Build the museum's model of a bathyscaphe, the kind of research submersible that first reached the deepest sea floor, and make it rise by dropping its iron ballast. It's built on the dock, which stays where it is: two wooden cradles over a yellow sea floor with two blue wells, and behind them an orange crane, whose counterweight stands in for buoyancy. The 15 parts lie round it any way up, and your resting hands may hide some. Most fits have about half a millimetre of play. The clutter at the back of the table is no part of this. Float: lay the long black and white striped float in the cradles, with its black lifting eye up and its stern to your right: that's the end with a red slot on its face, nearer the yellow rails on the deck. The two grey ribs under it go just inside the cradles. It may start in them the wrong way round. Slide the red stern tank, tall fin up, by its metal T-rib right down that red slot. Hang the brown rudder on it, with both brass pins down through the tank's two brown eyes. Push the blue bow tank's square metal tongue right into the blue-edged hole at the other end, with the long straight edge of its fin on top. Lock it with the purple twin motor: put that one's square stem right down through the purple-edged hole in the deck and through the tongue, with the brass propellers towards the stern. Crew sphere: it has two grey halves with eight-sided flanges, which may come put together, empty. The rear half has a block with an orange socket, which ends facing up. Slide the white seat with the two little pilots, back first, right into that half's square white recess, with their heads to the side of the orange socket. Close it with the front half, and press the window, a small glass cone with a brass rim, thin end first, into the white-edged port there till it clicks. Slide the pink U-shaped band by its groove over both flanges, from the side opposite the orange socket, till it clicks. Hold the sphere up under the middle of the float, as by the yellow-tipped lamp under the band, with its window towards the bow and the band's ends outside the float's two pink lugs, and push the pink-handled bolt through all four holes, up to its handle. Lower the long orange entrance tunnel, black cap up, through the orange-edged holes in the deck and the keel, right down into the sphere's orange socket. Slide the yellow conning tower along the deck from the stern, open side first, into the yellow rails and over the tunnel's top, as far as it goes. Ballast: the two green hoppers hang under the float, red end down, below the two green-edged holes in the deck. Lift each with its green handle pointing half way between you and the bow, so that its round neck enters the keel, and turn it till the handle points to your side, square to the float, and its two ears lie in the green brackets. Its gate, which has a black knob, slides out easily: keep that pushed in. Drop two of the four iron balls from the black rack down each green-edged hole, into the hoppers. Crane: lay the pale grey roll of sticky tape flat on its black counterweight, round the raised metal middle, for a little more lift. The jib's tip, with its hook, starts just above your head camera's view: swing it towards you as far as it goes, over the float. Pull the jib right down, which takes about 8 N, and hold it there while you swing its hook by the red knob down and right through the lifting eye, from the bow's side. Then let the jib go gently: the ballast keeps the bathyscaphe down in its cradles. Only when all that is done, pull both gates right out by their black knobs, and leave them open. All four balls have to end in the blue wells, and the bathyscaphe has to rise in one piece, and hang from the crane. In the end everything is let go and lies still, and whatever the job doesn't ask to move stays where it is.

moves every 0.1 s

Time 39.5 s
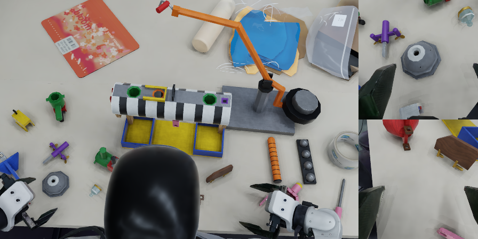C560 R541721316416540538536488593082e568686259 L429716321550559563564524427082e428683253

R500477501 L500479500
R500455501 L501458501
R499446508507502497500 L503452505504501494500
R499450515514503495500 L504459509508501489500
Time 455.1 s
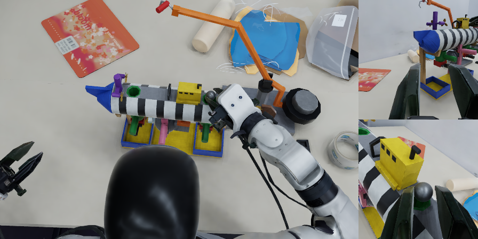C560 R518670359441524577573474564020e574672294 L434680333570480568570502428028e427689265

R499501499
R499501499
hold
R499501499499499499514
R500501499499500500509
hold
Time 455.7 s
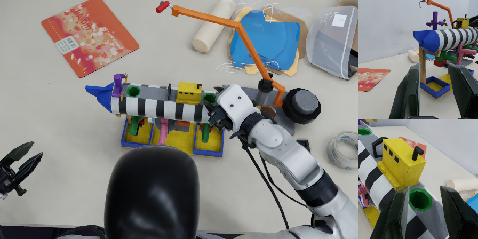C560 R518670359440524576572474564030e574672294 L434680333570480568570502428028e427689265

hold
hold
hold
hold
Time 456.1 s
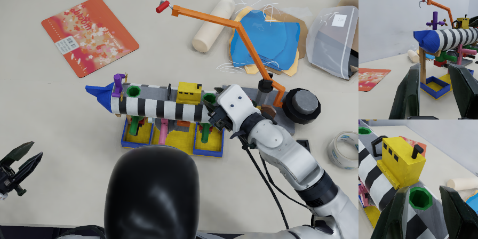C560 R518670359441525577572475564029e574671293 L434680333570480568570502428028e427689265

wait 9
R506492492
R512484483499501501500
R518489474497504505500
R521498470496507509500
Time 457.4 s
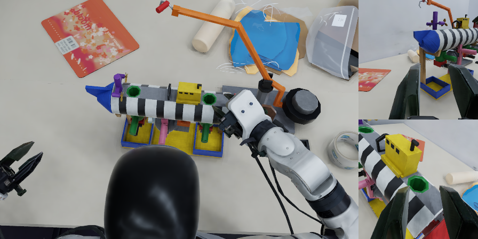C560 R523669352443527578576480562029e577670286 L434680333570480568570502428028e427689265

R520501472497507510500
R522501477499508509500
R526507480498509507500
R528512481496510506500
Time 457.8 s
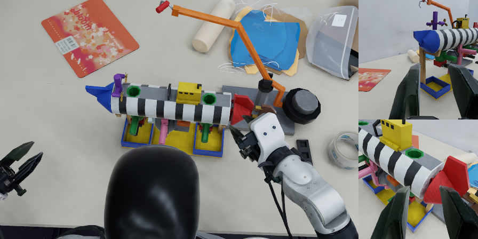C560 R532673344450526583584492553029e576676272 L434680333570480568570502428028e427689265

R529515484497510505513
R529519487497510504513
R530522489496510503507
R530524491496509502500
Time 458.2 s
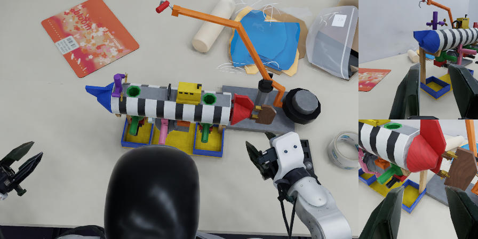C560 R542680339459528587590500543041e572682260 L434680333570480568570502428028e427689265

R530525492496509501500e488502473
R531526494496510501500e489500476
R529528494496509501500
R528529495496509501500
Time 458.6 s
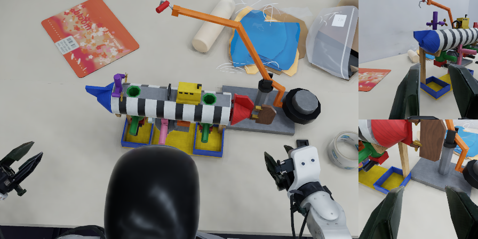C560 R554688337470531590595503531041e568683253 L434680333570480568570502428028e427689265

R528531495495509500500
R528532496494508500500
R528533496494508499500
R527533496494508499500
